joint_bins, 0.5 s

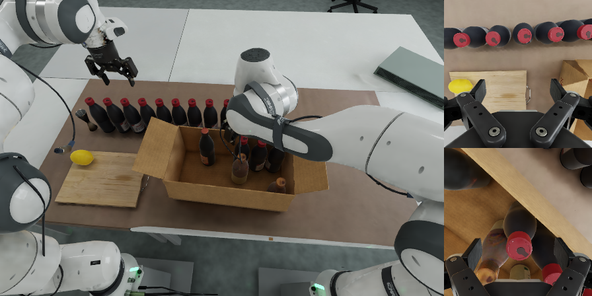R joints 22 4 17 -108 0 112 0, 448 -36 201, -2 3 -100, 63 -77 -3, 88. L joints 7 -1 -12 -94 0 93 0, 556 399 333, -1 1 -100, -2 -100 -1, 87. Camera -7 -3 871, 52 5 -85, 7 -100 -1

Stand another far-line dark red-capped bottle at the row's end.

129 128 127 128 128 128 129 255 128 128 128 128 128 128 128 255
